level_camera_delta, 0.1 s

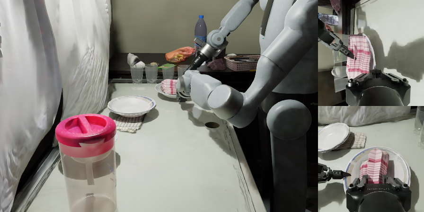R 105 492 1512, -64 74 -19, -7 19 98, 36. L 89 525 1414, -14 50 85, 8 87 -49, 3. Camera 553, 0 38 93, 100 0 0

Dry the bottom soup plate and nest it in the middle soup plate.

R506506512502500499495 L496500499500499500497
